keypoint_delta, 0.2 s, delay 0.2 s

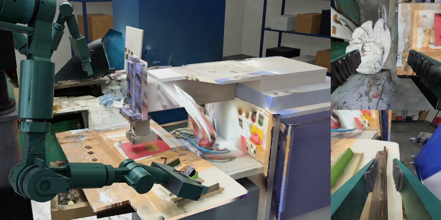R 112 611 1004, 70 50 51, 59 0 -81, 26. L -364 393 1684, 22 97 12, 44 2 -90, 80. Camera 651, 0 33 94, 100 0 0

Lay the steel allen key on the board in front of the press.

R499459501495502505501502498 L498501499
